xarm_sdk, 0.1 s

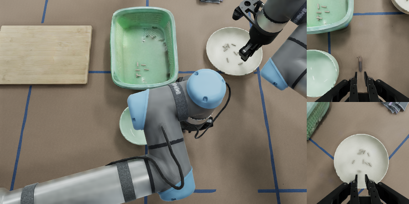R 629 -347 61, 0 0 -100, 64 -77 0, 26. L 380 -127 43, -1 0 -100, -2 -100 0, 25. Camera 189 -18 796, 35 -1 -94, -1 -100 1
right.set_servo_cartesian([629.3, -347.2, 61.4, -179.7, 0.1, 39.7])
right.set_gripper_position(256)
left.set_servo_cartesian([379.8, -126.9, 42.8, -179.9, 0.5, -1.1])
left.set_gripper_position(243)

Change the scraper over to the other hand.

right.set_servo_cartesian([629.3, -347.2, 61.4, -179.7, 0.1, 39.6])
left.set_servo_cartesian([378.5, -128.1, 33.8, -179.9, 0.4, -1.0])
left.set_gripper_position(247)
